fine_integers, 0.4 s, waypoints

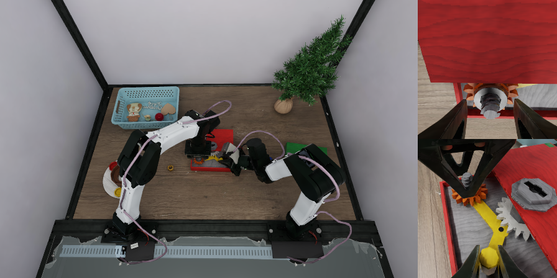R 279 -42 50, 33 82 -47, 93 -37 0, 15. L 286 55 57, -6 3 -100, -4 -100 -3, 39. Camera -168 -8 952, 52 2 -85, 0 -100 -2
27903,-4158,4961,-18905,-12800,-11406,1527,28565,5511,5676,-31130,647,926,3922

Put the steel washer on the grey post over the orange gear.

27926,-4176,4965,-18911,-12798,-11420,1120,28749,5518,5676,-31177,634,672,4031
